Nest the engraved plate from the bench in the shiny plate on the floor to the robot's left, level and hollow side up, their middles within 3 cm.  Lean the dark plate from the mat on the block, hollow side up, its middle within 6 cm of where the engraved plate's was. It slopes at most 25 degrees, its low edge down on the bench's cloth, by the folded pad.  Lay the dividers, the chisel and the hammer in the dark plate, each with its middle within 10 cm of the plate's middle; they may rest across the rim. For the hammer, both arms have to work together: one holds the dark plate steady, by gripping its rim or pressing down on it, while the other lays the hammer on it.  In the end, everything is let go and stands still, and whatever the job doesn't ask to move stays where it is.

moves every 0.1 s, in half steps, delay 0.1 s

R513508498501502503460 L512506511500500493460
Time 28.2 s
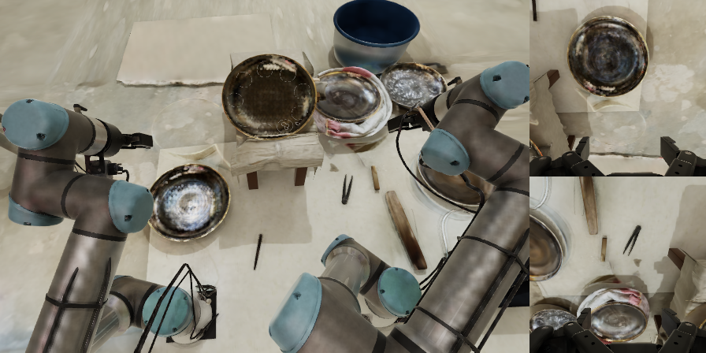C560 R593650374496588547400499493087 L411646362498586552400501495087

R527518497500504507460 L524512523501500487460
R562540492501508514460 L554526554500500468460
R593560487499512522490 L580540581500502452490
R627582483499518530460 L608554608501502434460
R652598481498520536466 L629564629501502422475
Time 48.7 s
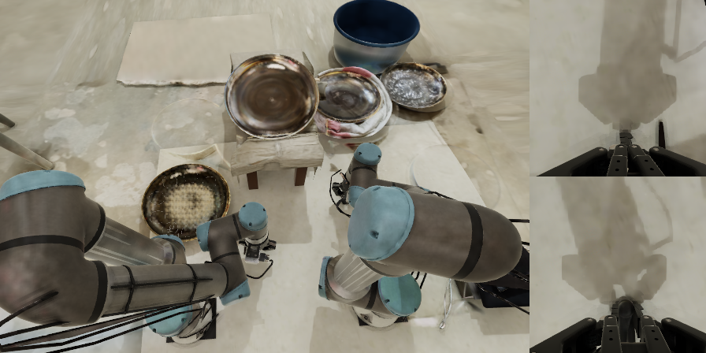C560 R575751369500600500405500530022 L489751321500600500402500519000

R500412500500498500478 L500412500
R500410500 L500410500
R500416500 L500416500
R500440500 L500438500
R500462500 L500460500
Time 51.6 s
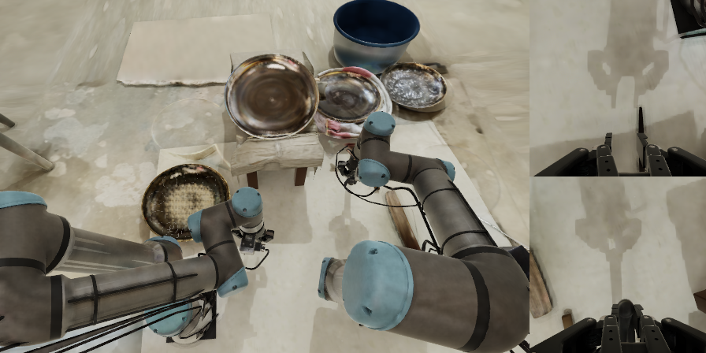C560 R574719376500600504403500525022 L485737326499600500401499517034

R493288577514482496490 L459552559
R492286578515482497490 L473570540
R478290582515482497490 L483572522
R464294587515482497490 L490568513
R432316595516480496490 L494558506
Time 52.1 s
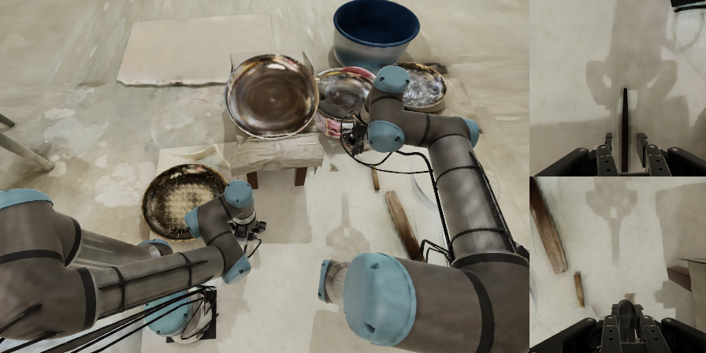C560 R573688388502599511401500517022 L480745334500600500401499514033

R404332602516480496490 L496548502
R371368604518478497490 L497532501500500500466
R345398605518480497490 L499518502500500500466
R321434602515480497490 L499508502500500500466
R307460599515482497490 L499500502
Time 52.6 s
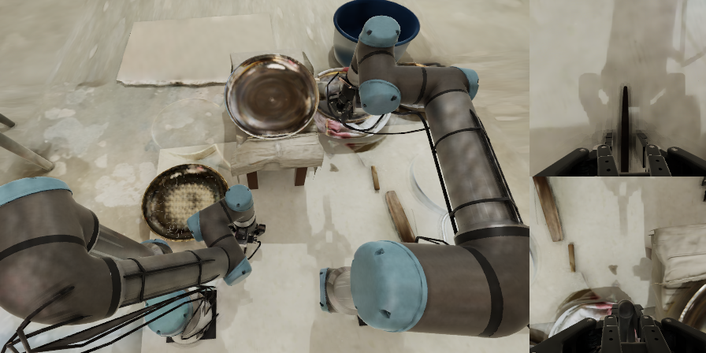C560 R558664403502598520400501506022 L479751335499600500401499514025

R302478596515482497490 L499482502500500500483
R301488593515482497490 L499466502500500500490
R322504585513484498490 L499434502501500498490
R343516576511488497490 L502408501501500498490
R387546564508492498490 L502408501
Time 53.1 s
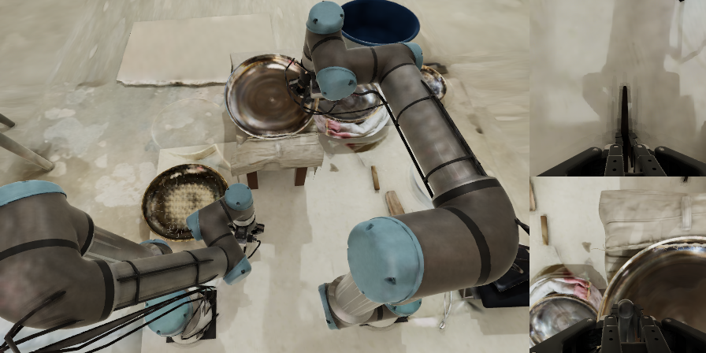C560 R530661417501596527400502497022 L479748335499600500401499514010

R423572557505494499490 L502414501
R456578544 L502438501
R477576535 L502460501
R489564524 L502476501
R494550518 L502486501
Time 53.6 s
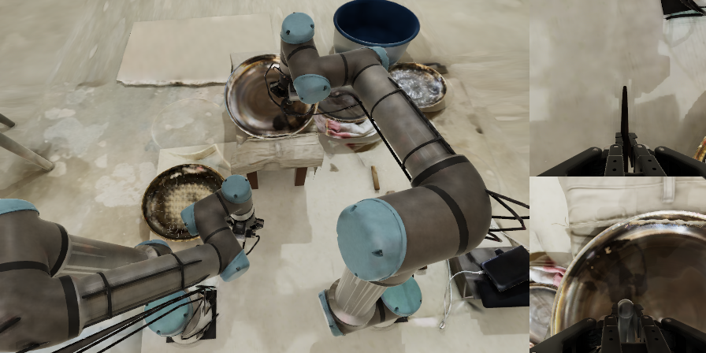C560 R519670425501595530400503494022 L479738335500600500401500514010

R497534512500500500519 L502492501
R498524508500500500519 L502494501
R500514504500500500519 L502496501
R501510503500500500519
R501506503500500500515
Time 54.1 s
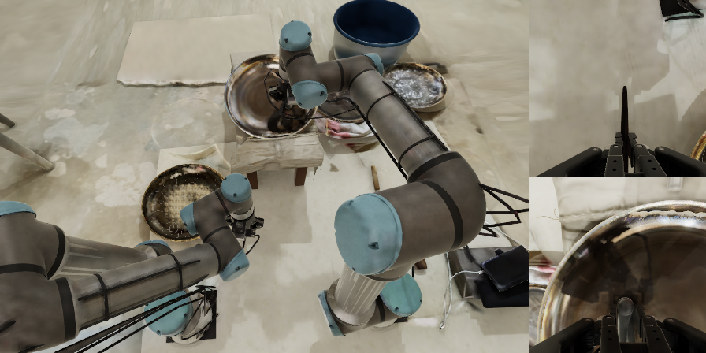C560 R518675426501595530400503494033 L479736335500600500401500514010

R501504503
hold
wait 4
R500482493 L502484501
R500466488 L502468501
R503430474 L506424501503498499490
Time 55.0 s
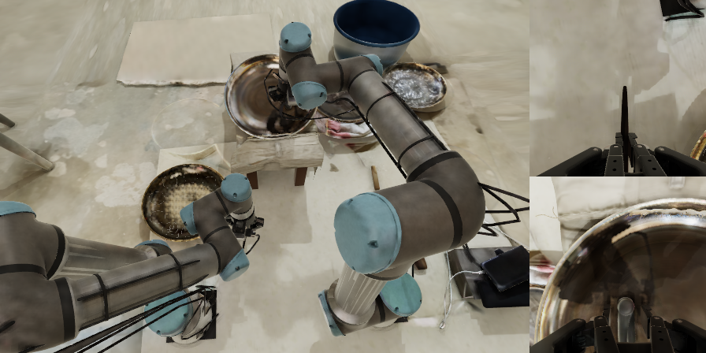C560 R518675427501595530400503494041 L479736335500600500401500514010

R506396462 L512386503505496499490
R530394444497500501529 L517346503507494500490
R552402426497500501529 L520316502510494499490
R592430405495500501529 L521296503510492499490
R626454390493500500529 L521286503512492500490
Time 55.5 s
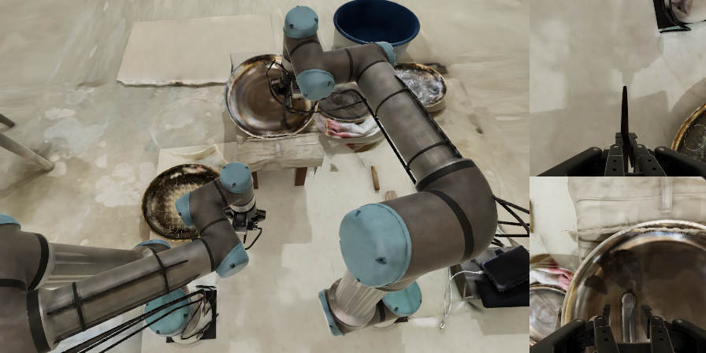C560 R521663421501596529400503494047 L481718336500600503401500512010

R650476376490500501516 L521282512513492498490
R664488368488498500500 L521280524513492498490
R671500363488498500500 L520286549513492498490
R674510362488498500500 L521294572514490499490
R674526362487498499500 L519316608514490499490
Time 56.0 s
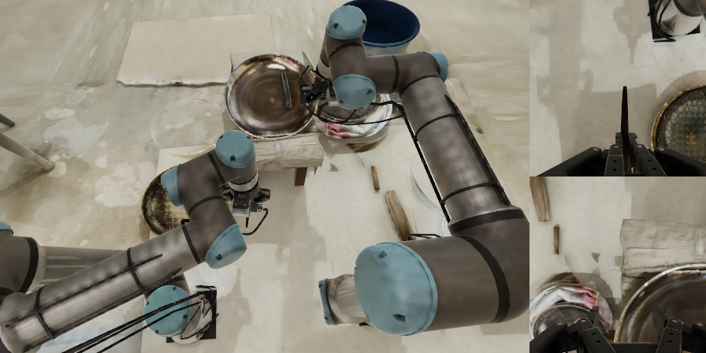C560 R544659403500597524400502493069 L485686339501600509400500508010

R671540363487500499500 L518336637514490499490
R667560366487500499500 L515370666514490499490
R664576368487500499500 L514398688514490499490
R655594375488500500500 L510432704514490499490
R649610378487498502500 L507456716513490498490
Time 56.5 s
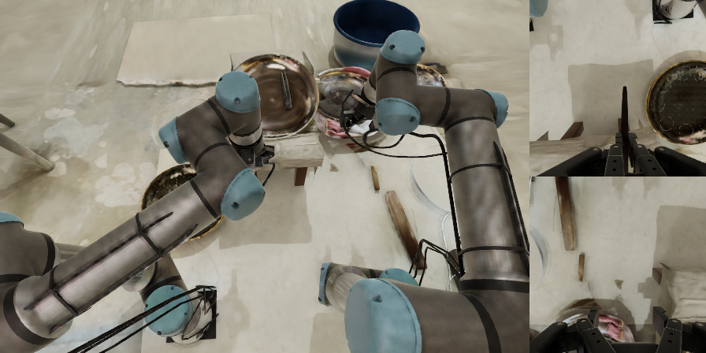C560 R570666383501598517400502493069 L488663359501599517400500503010

R640626385487498502500 L504474722513492498490
R635640390487498502500 L502486725513492498490
R629648396488498500500 L501494727513492498490
R627654400488500500500 L501498727513492498490
R624656401488500500500 L500500724512492500490
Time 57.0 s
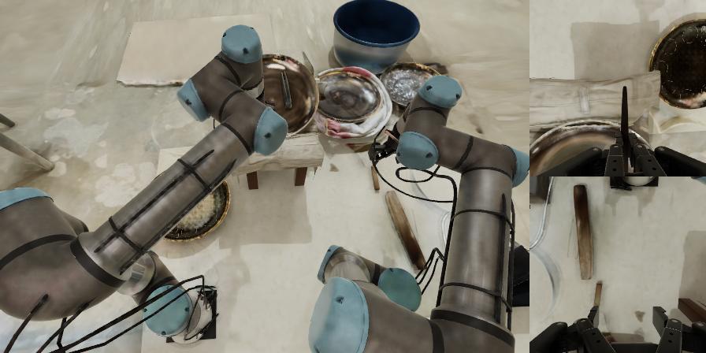C560 R592685366500599511400501492069 L490659392501597523400501498010

R624658401488500500500 L501500722512492500490
R623656402488500500500 L500512701510494499490
R621656401488498500500 L500522680507494500490
R612644410488498500500 L500550641505496499490
R603632416489498498500 L498576607
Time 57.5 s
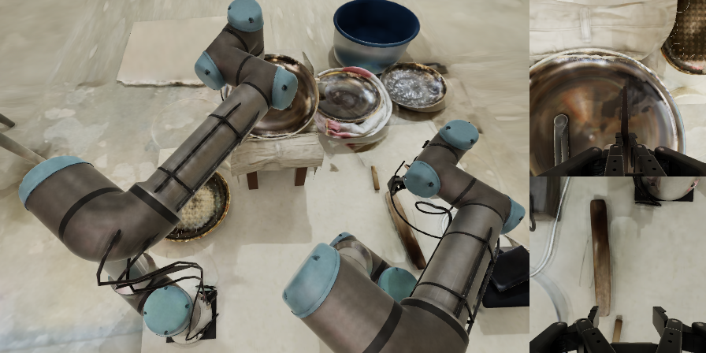C560 R610709352500600505400500492069 L490660423501596528400502495010

R580606433491500499500 L498580572
R563582446494500499500 L498576547
R541554466 L496562530
R524532479 L498550520
R513516489 L497534512500500500519
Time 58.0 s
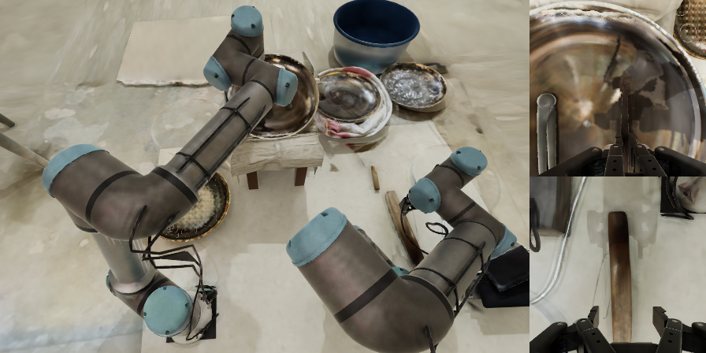C560 R622724343500600501400500491069 L491670434501595530400503494010

R506508494 L498524508500500500519
R504504498 L498516503500500500519
L499510502499500502519
L497508501499500502508
L497506501
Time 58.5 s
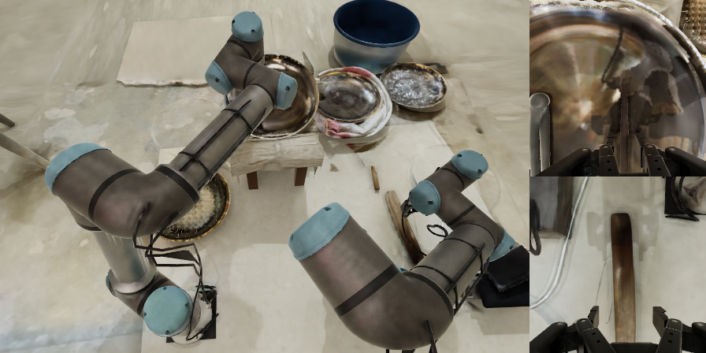C560 R623725342500600500400500491069 L491673435501595530400503494029

hold
hold
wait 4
R499514497 L500482496
R499532495500498500500 L501464491
R500570488500496500500 L499430478501500498500
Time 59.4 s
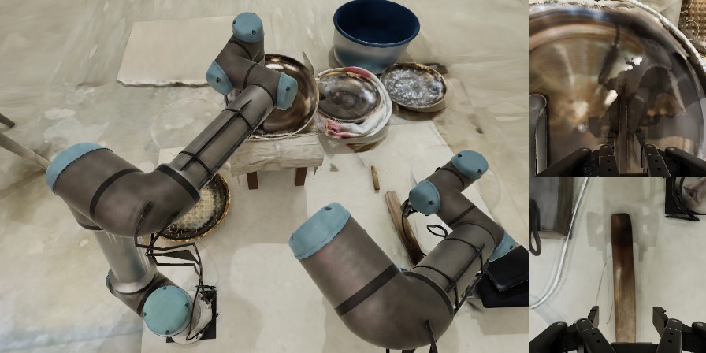C560 R624726342500600500400500491069 L490674435500596529400502494029

R498606483500492500500 L497398466503500495500
R499622481500492500500 L483400453506498482500
R499626478500492500500 L472414445508498470500
R498608483500494500500 L447450435514496448500
R498588487 L425486429518494429500
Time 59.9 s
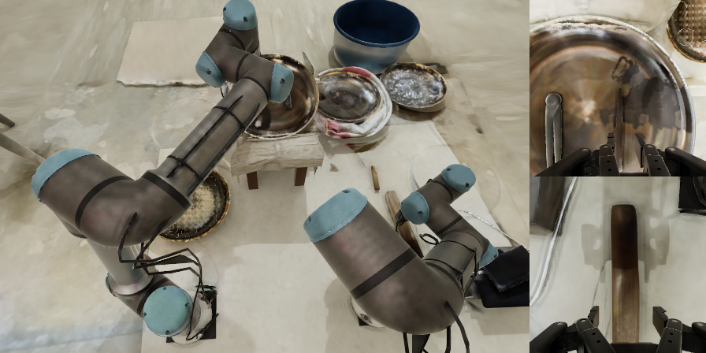C560 R624740339500600500401500488069 L488662430505595531401508493029

R498570492 L409510422522494413500
R499556495 L397526418524494406500
R499538497500500500460 L390532414527494400500
R500522500500500500460 L385534411528494399500
R500510500500500500460 L392532415527494405500
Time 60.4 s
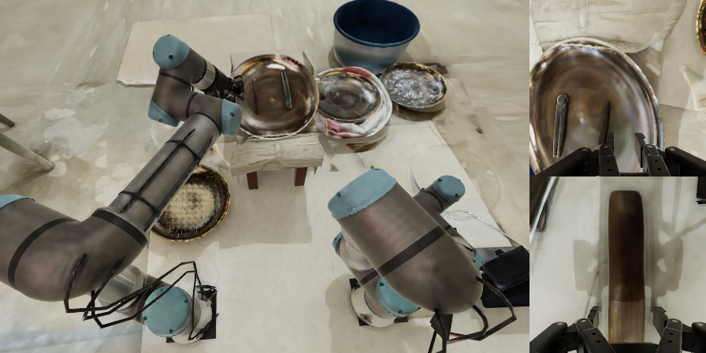C560 R623750338500600500401500487069 L475664420543581541414550493029

R500502500 L399528419525494413500
R500498500500500500460 L420520431519496430500
R500496500500500500460 L436514443515496446500
R500484500500500500460 L458510460511498465500
R500470500500500500460 L476506474506498478500
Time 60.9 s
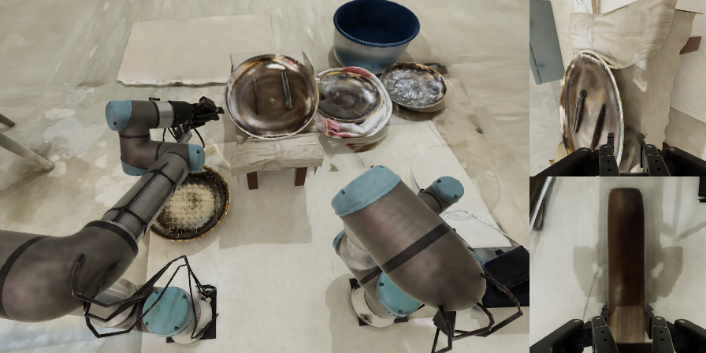C560 R623751338500600500401500487044 L461668410569551551442581498029

R502446501 L487504486504500489500
R502426501 L495502493501500494500
R502426501 L498500496
R500430500
R500450500
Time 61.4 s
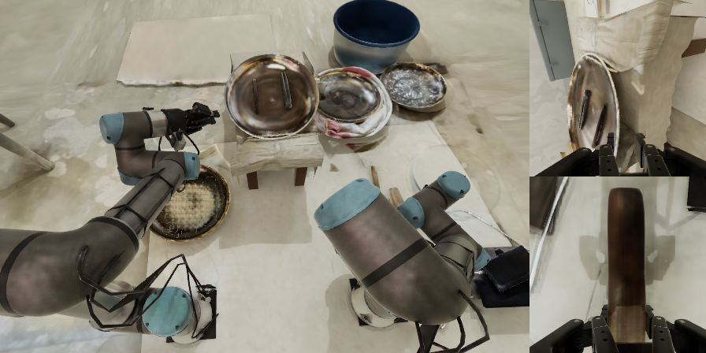C560 R623745338500600500401500487044 L459669408573545552448585499029

R500466500
R500482500
R500490500
R502494501
hold
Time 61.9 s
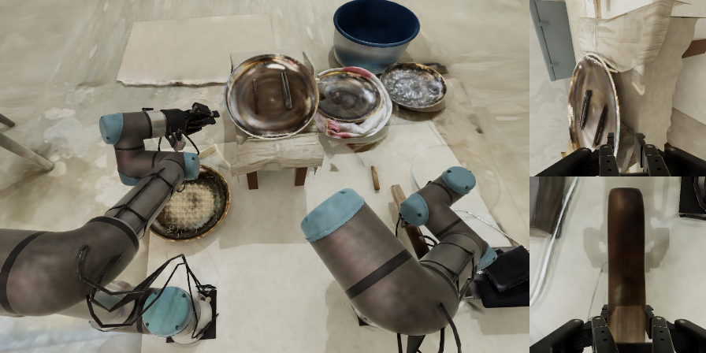C560 R623739338500600500401500487044 L459669407573545552448586499029

hold
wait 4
R490488506 L516506509
R480474514 L529512517
R454440531504500500490 L552526534
R434408547506500501490 L572540548501500503500
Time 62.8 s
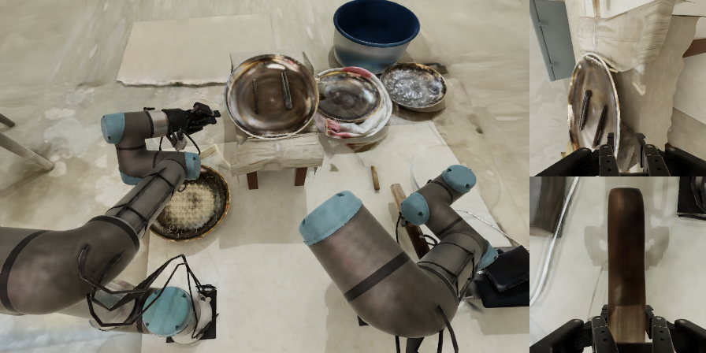C560 R622737339500600500401500487044 L460670408573545552448585499029

R410376564509502501490 L573542549
R394354575511502502490 L568540546
R383338583511502502490 L554534538
R377330586511502502490 L545528530
R373326588511502502490 L531520522500500500471
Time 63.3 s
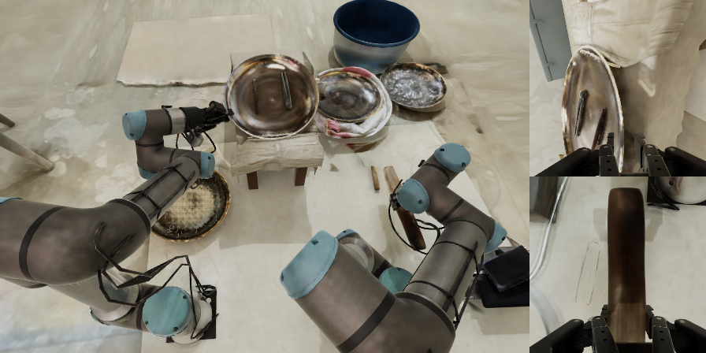C560 R610719349500600504401501488044 L470675415572546552447585500029

R370324589511502502490 L522514515500500500471
R370324589511502502490 L513510510500500500471
R370324589511502502490 L506506506
R369328591511502502490 L503504502498500499487
R367330592511502502490 L502502501498500499494
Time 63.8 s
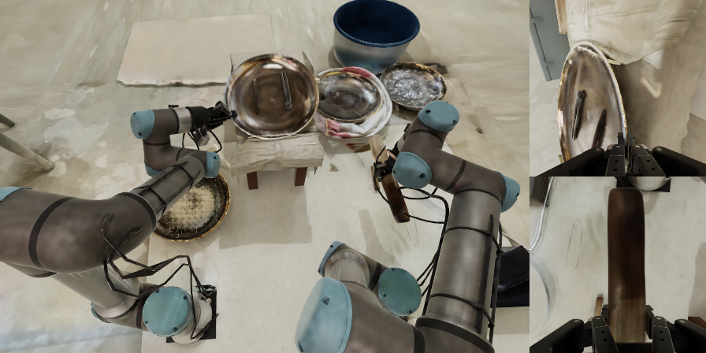C560 R593695361500600510401501489044 L473677417572546552447585500006

R361340598512504500490 L502502501498500499494
R354348601512504500490 L502502501498500499494
R345364609512504500490
R337378614512502500490
R329400621512502503490
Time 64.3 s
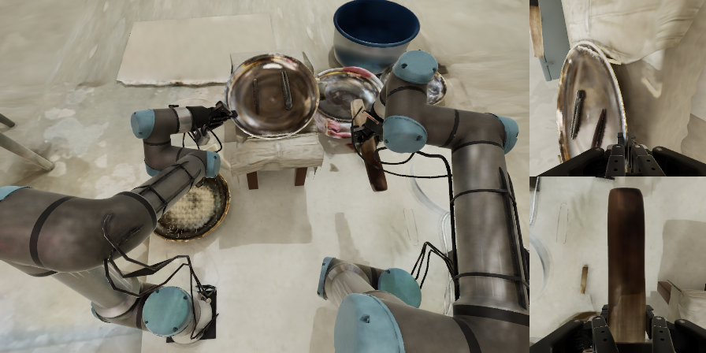C560 R571669378500599516400502491044 L473677417572546552447585499006

R322416626512502503490
R317438630512502503490
R312456634512502500490
R311474636512502500490
R308486637512502500490
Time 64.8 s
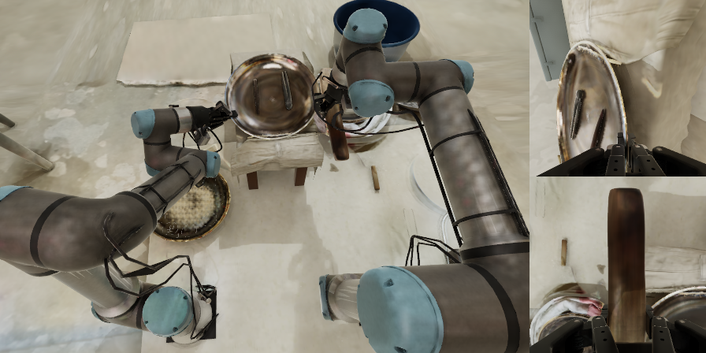C560 R545656397500597522400502492044 L473677417572546552447585499006

R308494637512502500490
R308498637511504502490
R327508624511502502490
R346518615509502501490
R386548594506502501490
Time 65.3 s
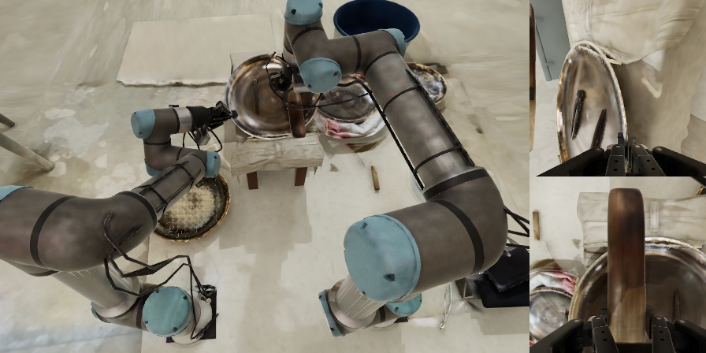C560 R520655415500596527400502493044 L473677417572546552447585499006

R420574579
R453582558
R475580543
R488568530
R493554519
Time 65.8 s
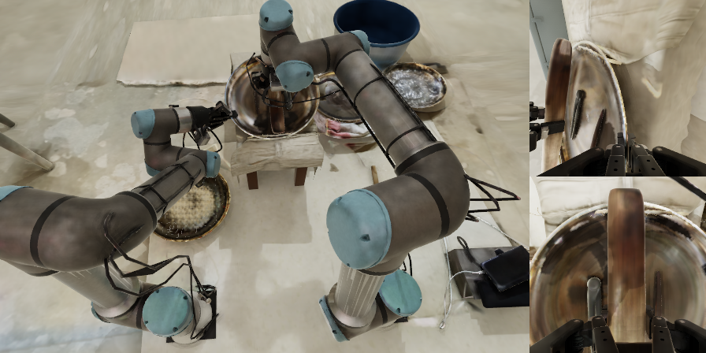C560 R506663427500595530400502494044 L473677417572546552447585499006

R497538512500500500518
R498528508500500500518
R500518504500500500518
R501512503500500500518
R501508503500500500516
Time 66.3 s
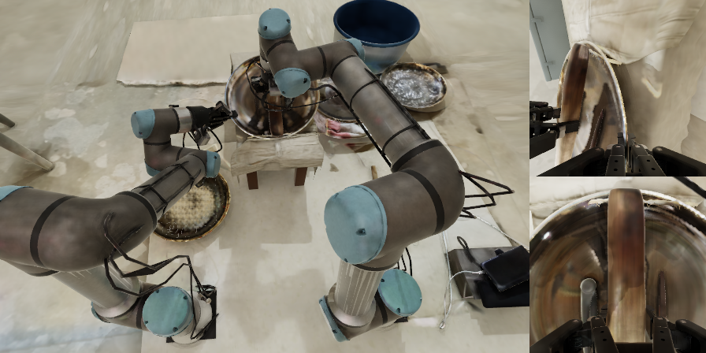C560 R505669430500595530400501494046 L473677417572546552447585499006

R500508500
R500506500
R500504500
hold
hold
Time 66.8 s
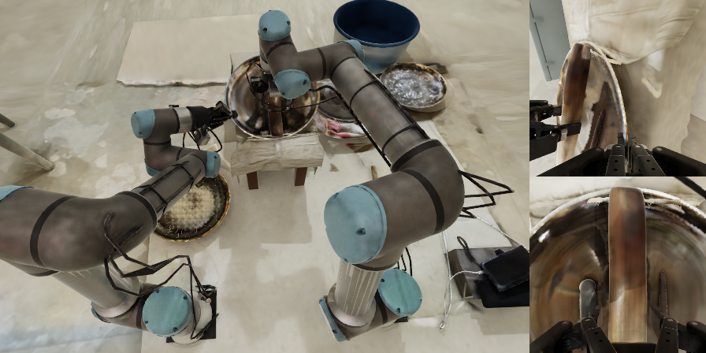C560 R505670430500595530400501494062 L473677417572546552447585499006

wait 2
R500484496
R501470491
R500434479 L498500499500500500524
R501400470 L497498498500500500524
R514378452500500500525 L497498498500500500524
R526370439500500500525 L497498498500500500524
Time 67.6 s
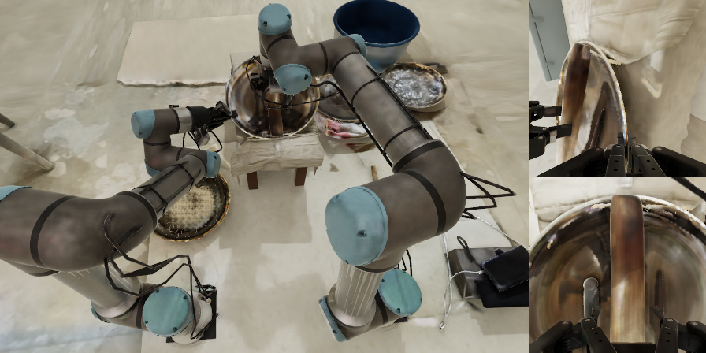C560 R505664428500595530400502494062 L473677417572546552447585499012

R560386419501500498525 L487492490502500501511
R592404405501500498525 L477486484
R621424394500500500512 L459476472
R638442385 L442468460
R635454390 L426452448501500498540
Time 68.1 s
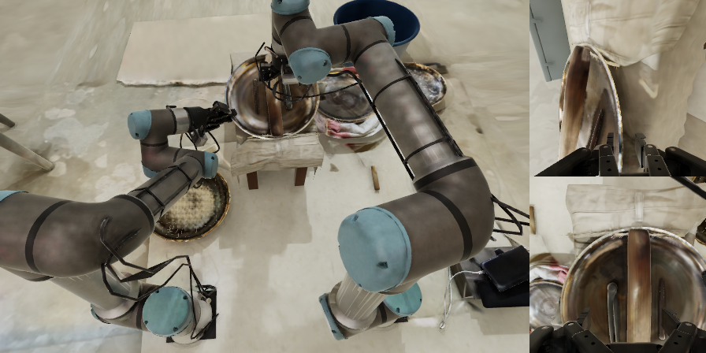C560 R515648417500595530400502494087 L471676415572546552447585499030

R626462397 L415438439501500498540
R601472417 L412430436501500498540
R579478435 L412426436500500500540
R550486457 L427436446500500500540
R531490474 L440446456500500500525
